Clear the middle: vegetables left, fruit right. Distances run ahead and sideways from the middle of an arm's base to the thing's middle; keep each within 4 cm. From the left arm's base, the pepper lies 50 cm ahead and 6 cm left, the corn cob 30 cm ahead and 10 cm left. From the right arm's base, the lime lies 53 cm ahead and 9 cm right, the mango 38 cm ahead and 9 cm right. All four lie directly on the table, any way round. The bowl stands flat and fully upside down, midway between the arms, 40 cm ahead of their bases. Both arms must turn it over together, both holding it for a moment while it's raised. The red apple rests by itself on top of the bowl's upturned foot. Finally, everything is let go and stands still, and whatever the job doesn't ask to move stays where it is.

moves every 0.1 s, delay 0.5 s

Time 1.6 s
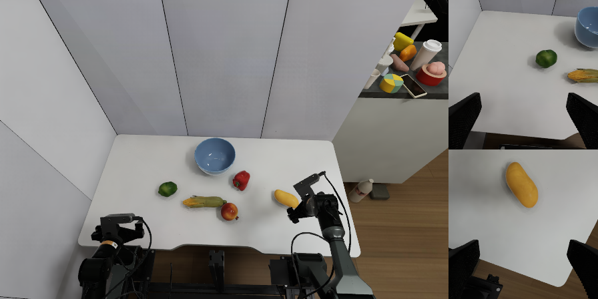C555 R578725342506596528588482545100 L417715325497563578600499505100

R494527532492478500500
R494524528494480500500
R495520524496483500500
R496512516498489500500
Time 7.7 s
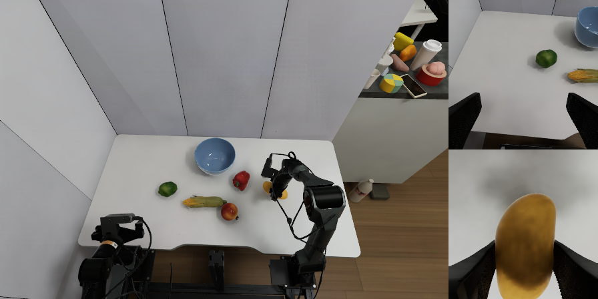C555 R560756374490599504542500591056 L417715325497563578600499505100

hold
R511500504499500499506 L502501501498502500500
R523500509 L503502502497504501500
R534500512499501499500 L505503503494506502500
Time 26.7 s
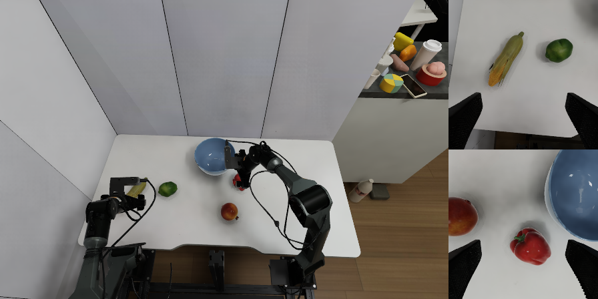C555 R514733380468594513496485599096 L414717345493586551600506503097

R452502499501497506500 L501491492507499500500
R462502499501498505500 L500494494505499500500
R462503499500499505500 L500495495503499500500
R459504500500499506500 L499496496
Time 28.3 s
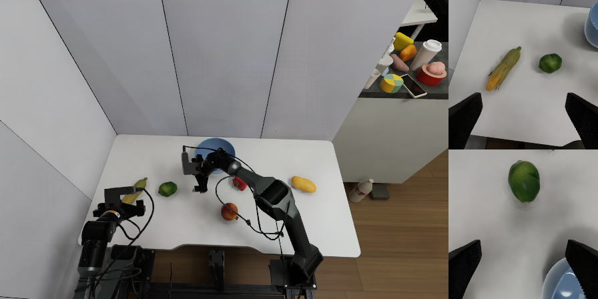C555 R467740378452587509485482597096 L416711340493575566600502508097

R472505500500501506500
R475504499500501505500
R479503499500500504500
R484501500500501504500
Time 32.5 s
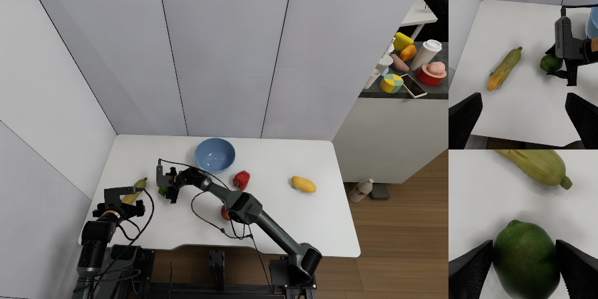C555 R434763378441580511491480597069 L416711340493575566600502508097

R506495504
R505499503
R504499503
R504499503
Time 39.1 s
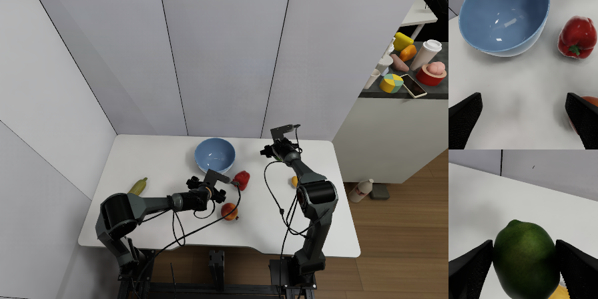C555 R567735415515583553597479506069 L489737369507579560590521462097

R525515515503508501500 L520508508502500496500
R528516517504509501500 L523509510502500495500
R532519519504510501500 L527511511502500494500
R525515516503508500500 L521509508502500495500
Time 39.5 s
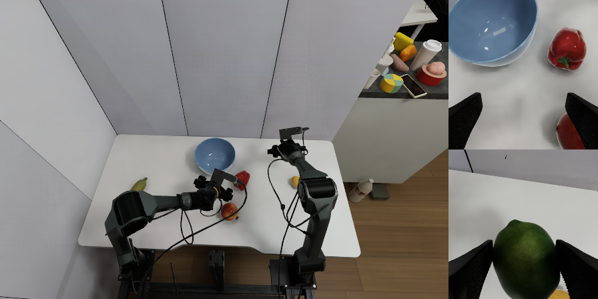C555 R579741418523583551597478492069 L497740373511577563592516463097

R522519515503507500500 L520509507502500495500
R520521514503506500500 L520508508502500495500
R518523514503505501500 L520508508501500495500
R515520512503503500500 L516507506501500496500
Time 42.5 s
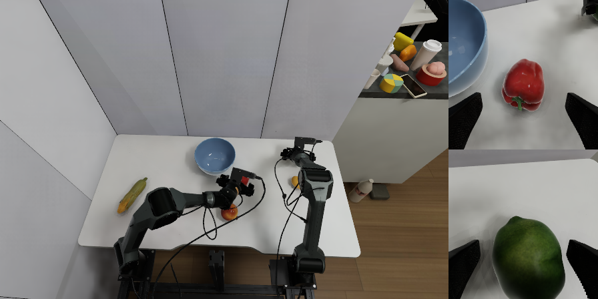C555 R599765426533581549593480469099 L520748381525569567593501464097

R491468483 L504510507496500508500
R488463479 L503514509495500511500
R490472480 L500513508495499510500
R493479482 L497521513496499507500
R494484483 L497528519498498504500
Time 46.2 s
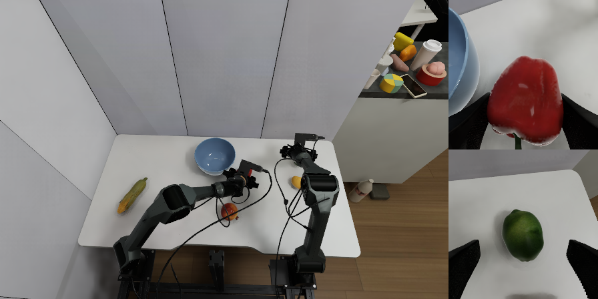C555 R594748419533580549593480469099 L525753391518576563592510462071

hold
hold
L495489501501499498505
L490478502501497497500
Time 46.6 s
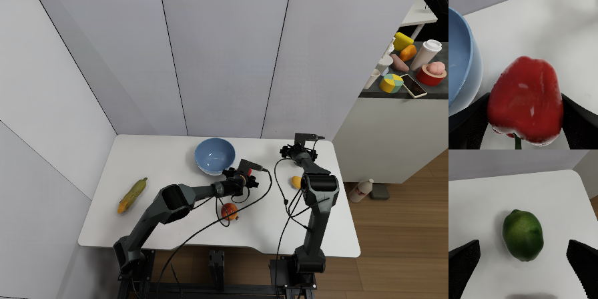C555 R594748419533580549593480469099 L525752391517576563592510463071

L481470504502494496500
L474467506502492496500
L469469506501491496500
L477481505501493498500
L474486505500493498500
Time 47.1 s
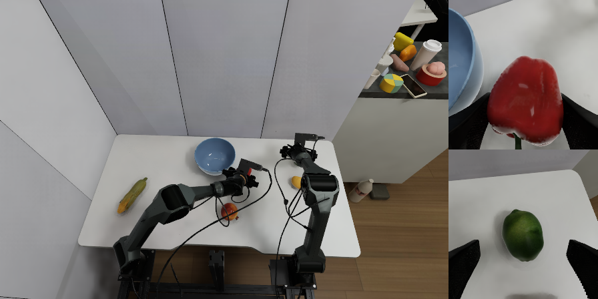C555 R594748419533580549593480469099 L524750391518575563592510463072

L468489506499491498500
L460487508499489498500
L468490507500491499500
R496497501500499502500 L467494507499491500500
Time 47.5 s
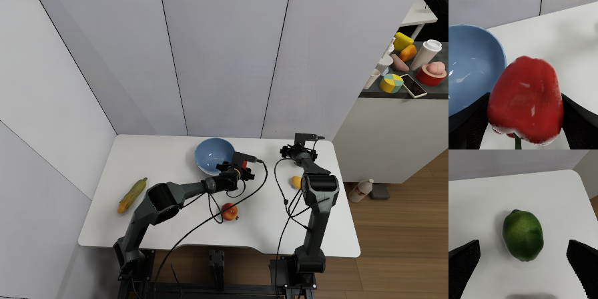C555 R594748419533580549593480469099 L518738393517573567595505470072

R493493501501498503500 L464498507499490500500
R491489501501496503500 L458499508498489500500
R493490502501497502500 L465500507499490500500
R487490503501495503500 L465502507499490501500
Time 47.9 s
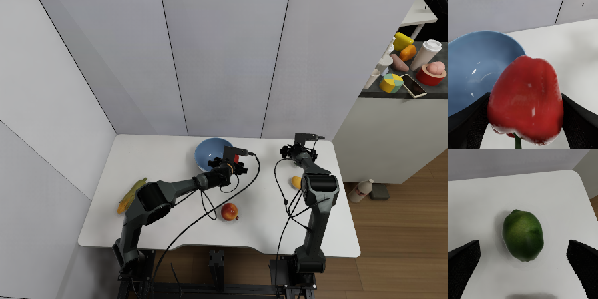C555 R594748419533580549593480469099 L509731396513572568598503479072

R481490504501493504500 L462504507498489501500
R475487505501491506500 L457505509498488501500
R478488506502493505500 L465504508498490501500
R476488508503492505500 L464504507498489501500
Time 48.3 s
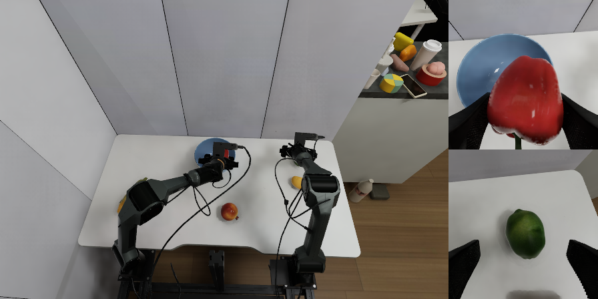C555 R593746418531581550594483470099 L498729399506572569599502489072

R473488510503491505500 L462505507498489501500
R469487511503489506500 L457505507498487500500
R474488511504491505500 L465505506499489500500
R474489511504491505500 L464505506499489500500
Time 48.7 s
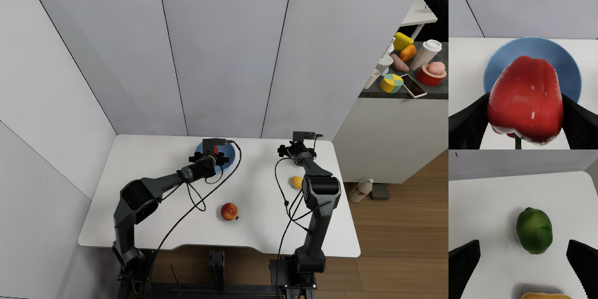C555 R588745418524583550596486476099 L486728403498573569600502501072

R473489511504490505500 L462505507499488500500
R469489511504489505500 L457504508499487501500
R474490511504491505500 L464504506499489501500
R474490511505491505500 L464504506499489501500
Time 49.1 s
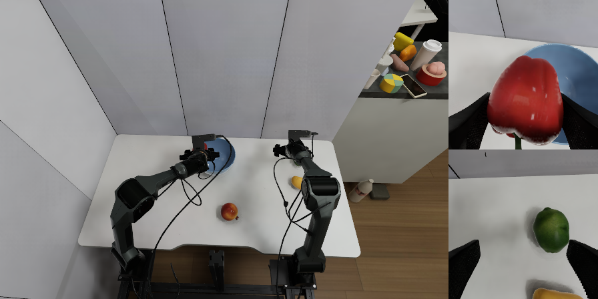C555 R580743418514585551599493486099 L473728407488574567599503515072

R473491511505491505500 L462504506499488500500
R468491512505490506500 L457504508500486500500
R474492511505492505500 L466504506500489500500
R474494511505492504500 L465504506500488500500
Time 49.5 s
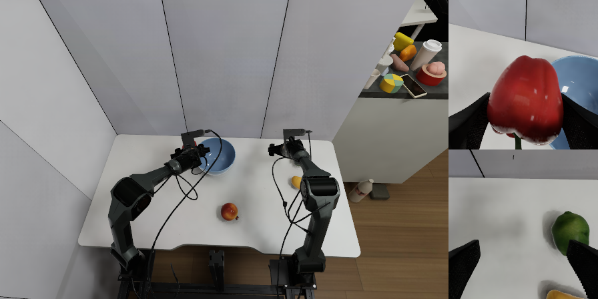C555 R572742419504585552600498495099 L461728410480574564596503527072

R472496511504491504500 L463504508500488500500
R468496511504490505500 L457503510500486500500
R474496510504492505500 L466504508500489500500
R474497509504492505500 L466507508500488500500
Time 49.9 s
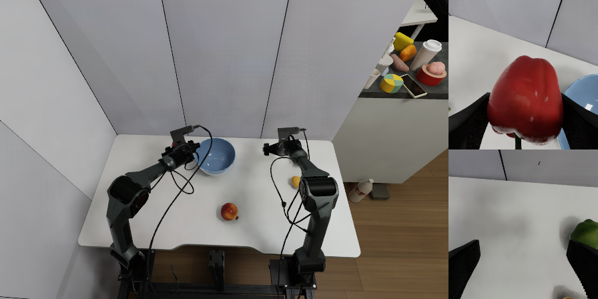C555 R564740421495584554600503505099 L449728413472574561592502540072

R472497510505492505500 L464510508500487500500
R468497511506491505500 L459511510500485500500
R475496511505493504500 L467510507499488500500
R474496511506493504500 L467514507499489500500
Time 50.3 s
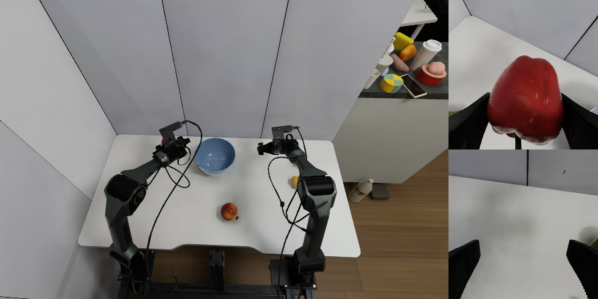C555 R555740422485583554599508515099 L438728416464573558586501551072

R472496511506492504500 L466518508498488500500
R467497510507491504500 L461523509498486500500
R474497510506493503500 L470519506498489501500
R473496510506494504500 L476526504497490501500
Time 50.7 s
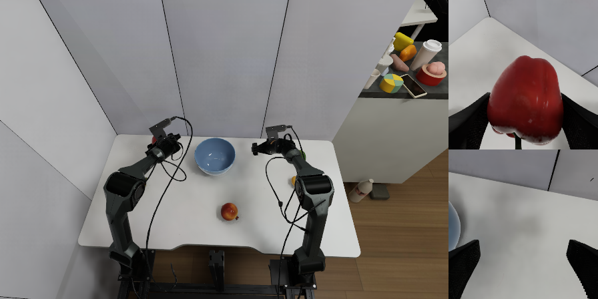C555 R547740423476580554596512524099 L426729419457573553578501563072

R471496511506493504500 L480534504495491501500
R466496511507492505500 L479541505494491501500
R474496509506494504500 L483533502495493501500
R474496509507494504500 L485534501496494501500
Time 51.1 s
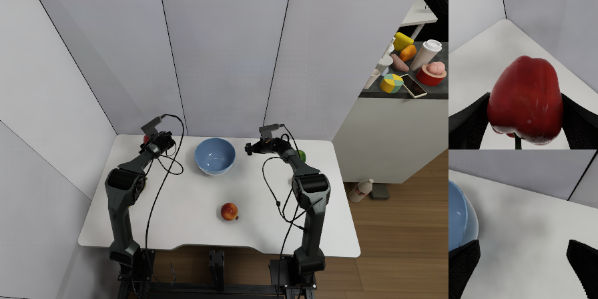C555 R539740424469578555593515533099 L417733422451574547570501571072

R474496510507495503500 L489535501497495501500
R473496510507494503500 L490536502497495501500
R477497509506496503500 L491531502497496501500
R480497508506496502495 L494526502
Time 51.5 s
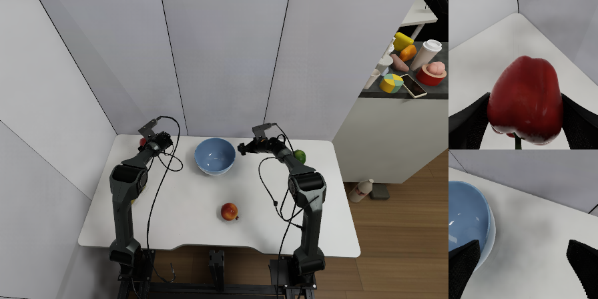C555 R530740425460574555589517541099 L411742424447575539563505577072

R483497508506497502495 L496521502
R484497508505498502491 L497519502
R487498508504498502491 L498518502
R489498508504499501491 L498516502
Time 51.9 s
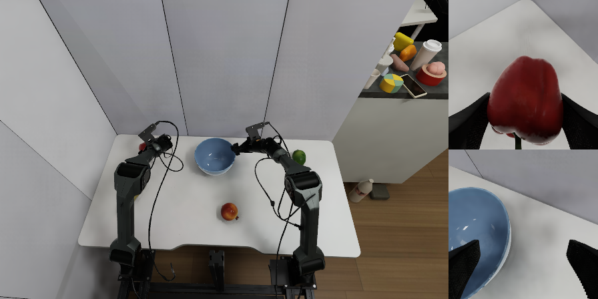C555 R522739426454569555585518549099 L408753424444576532559509581072

R491498507504499501491 L498515502
R490498506503499501491 L499515501
R490498506503499501491 L499516500
R491498506503500501491 L499515500
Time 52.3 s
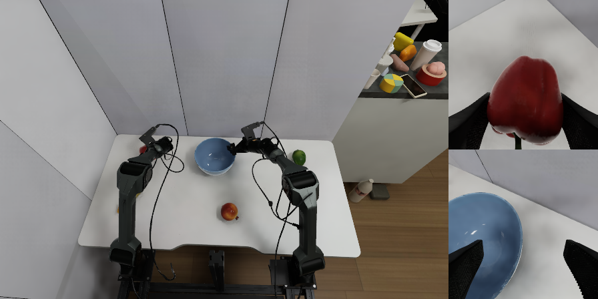C555 R516739427449566556582518554087 L407759424443576530557510582072

R494498506503500501491 L499512500500501501528
R497499506502501500491 L499510499499501501528
R499499506502501500491 L499509499499501500517
R499499506502501500491 L499509498
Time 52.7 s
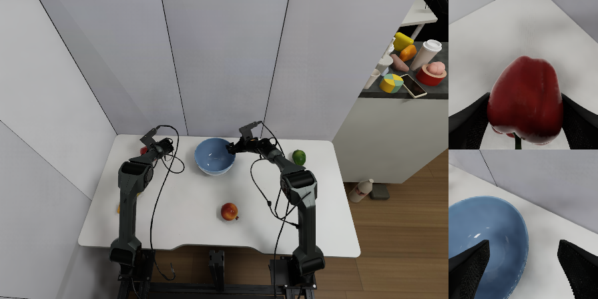C555 R513739428447564556581518556074 L407761424443576531557509582072

R499499506502501500495 L499509498
R499499504 L499509498
R499499502 L499508498
L499506498
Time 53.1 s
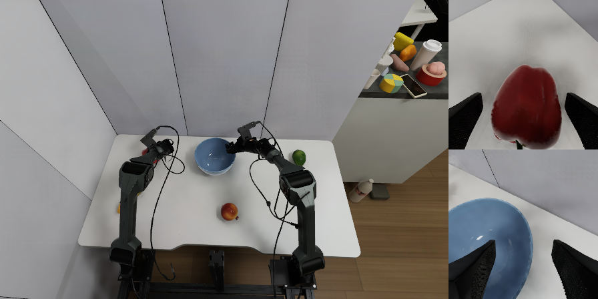C555 R512739428447563556581518556062 L406762425443576531557509582097

L499503499
hold
hold
hold
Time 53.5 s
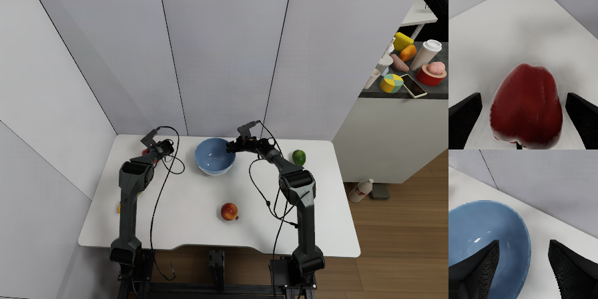C555 R512739429447562558581517556055 L406763425443576531557509582098

hold
R498511504 L507489497
R495523507 L513478493
R494528509 L519467490
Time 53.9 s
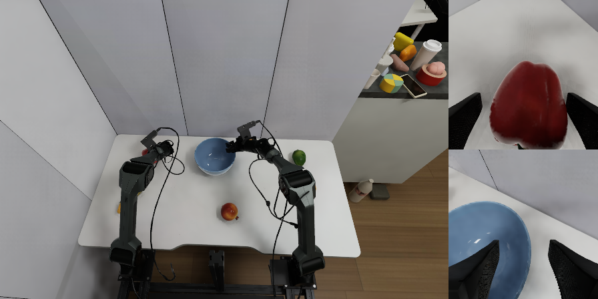C555 R512739429447562558581517556055 L406764424443576531557510581098

R493528508 L523459488
R494520507 L522464489
R495515506 L518471489
R495513505 L515476489
R496508503500500500460 L510484491
R498504502500500500460 L506490494
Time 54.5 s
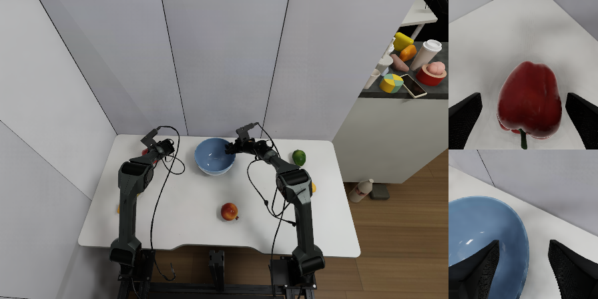C555 R510747432447563558581517556055 L410757423443576532557509582098

R499500501500500500460 L504495496
R500499501500500500479 L503496496
R501500500499500500492 L503496496
R501500499499500500492 L503496496
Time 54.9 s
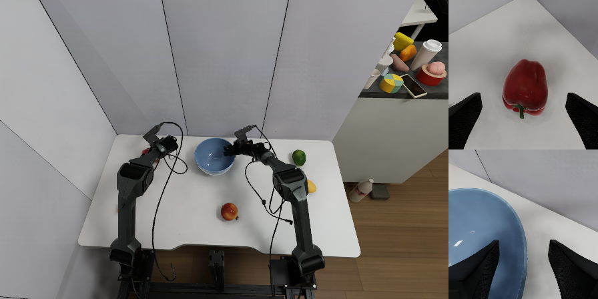C555 R509752433447562558581517556048 L414750421443576532557509581098

R501500500500500500492 L503497497
R501492497 L502498499
R501484495
R501484495
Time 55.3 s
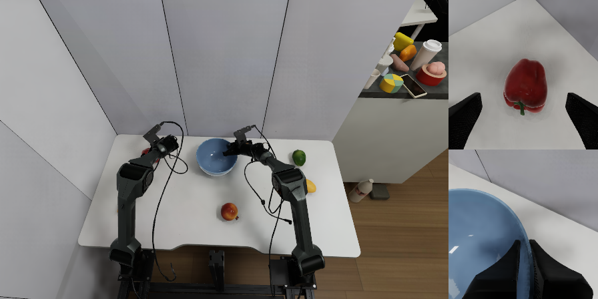C555 R509752434447562558581517556009 L414749420443576531557509582098

R501479495
R500477495
R499477495
R498479495
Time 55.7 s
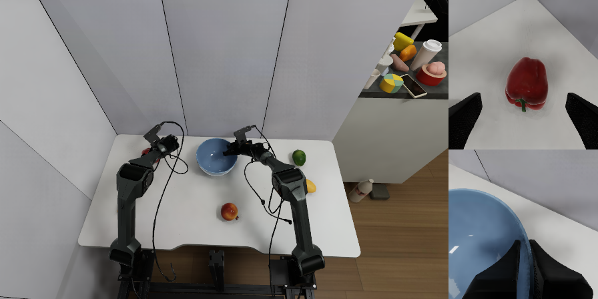C555 R509752434448563558581517556009 L415748419443576531557510582098

R498482494
R497486494
R497487494
R497486494
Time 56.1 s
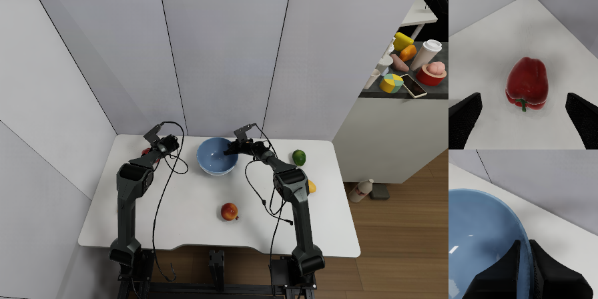C555 R510748433449563558581515556009 L415748419443576531557510582098

R497484493
R497484493
R496487494
R496491495
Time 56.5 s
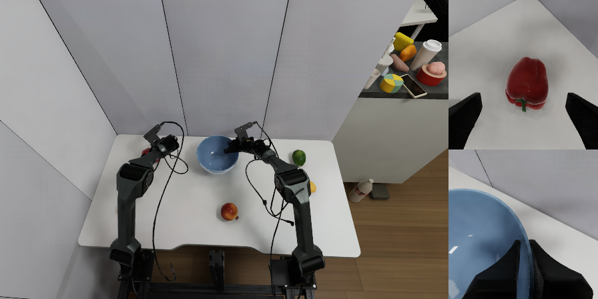C555 R510744433449563559582514556009 L415748419443576531557510582098

R497493495
R497493496
R497493496
R497493497
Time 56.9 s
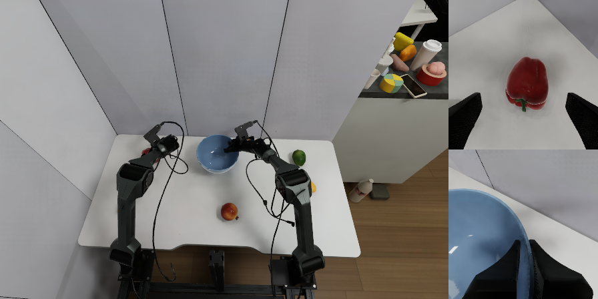C555 R510742432449563559582514556009 L415748419443576531557510582098

R498495498
R499498499
hold
hold
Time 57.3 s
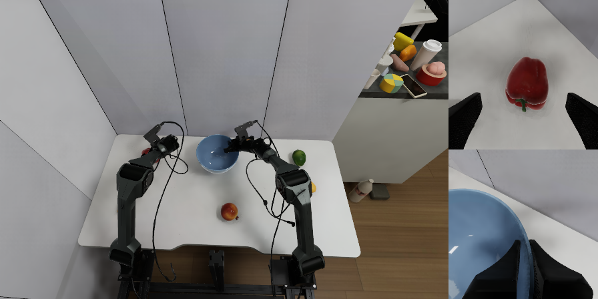C555 R510741432449563558582515556009 L415748419443576531557510582098

hold
R501500497497501502492 L503498498500500498500
R501500494495502504492 L507496497499500496500
R502499488491505507492 L513494493498501492500
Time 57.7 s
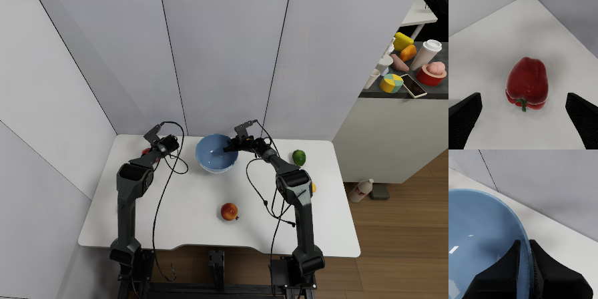C555 R509740431448562558581516556009 L415748419443576531557510582098

R503498485488506510492 L517492491497501489500
R504496481485509513492 L521490489496502485500
R505495480483510514492 L524490487496503484500
R505495479482511515492 L524489487496503483500
R506496480481511515492 L524489488496503483500
R506497480481511515492 L523491487496504483496
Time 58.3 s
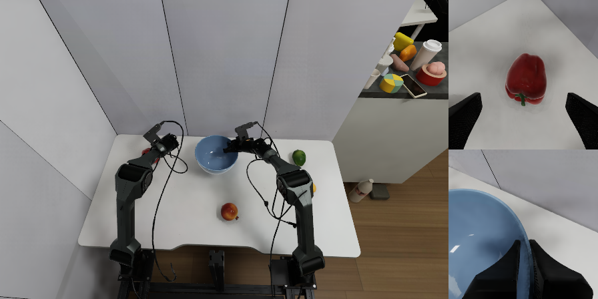C555 R509740428446564555582523553009 L417746418447579530557508582098

R505497479481511514492 L522490487496504483500
R505496479481511514492 L521490487497504482500
R505496479481511514492 L521490487497504482500
R505496479480511514492 L521491486497504483500
